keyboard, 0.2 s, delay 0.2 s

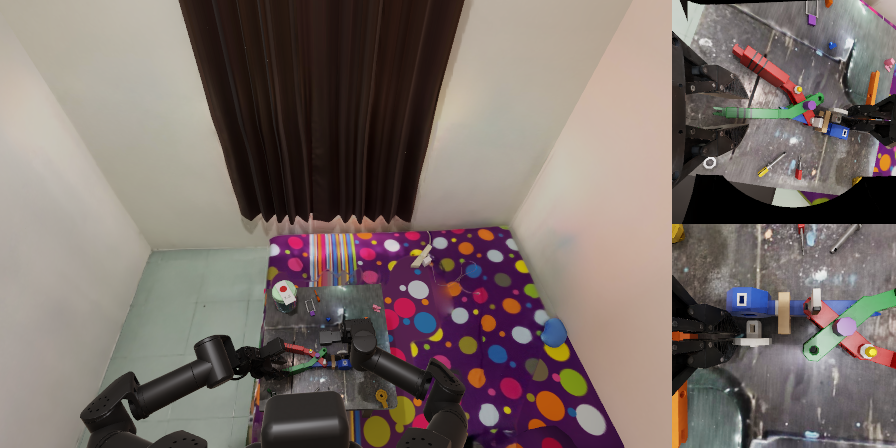R 90 1316 473, -1 100 -1, -7 1 100, 8. L -154 1261 398, 50 85 17, 33 -1 -94, 36. Camera 1335, 2 76 65, 100 -2 0

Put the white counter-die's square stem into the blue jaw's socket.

R> d1 w1 x8 L> f2 s1
